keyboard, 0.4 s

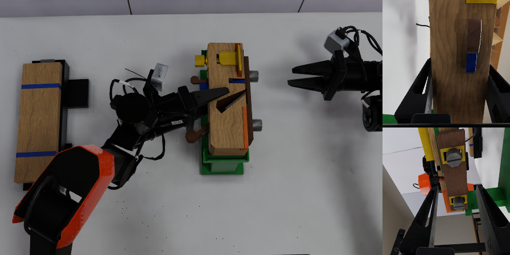R 207 790 357, -100 0 0, 0 98 -17, 40. L 59 773 307, 92 6 38, 4 -100 6, 46. Camera 913, 0 95 30, 100 0 0

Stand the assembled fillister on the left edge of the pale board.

L> a39 r35 s10 k1 j8 x45
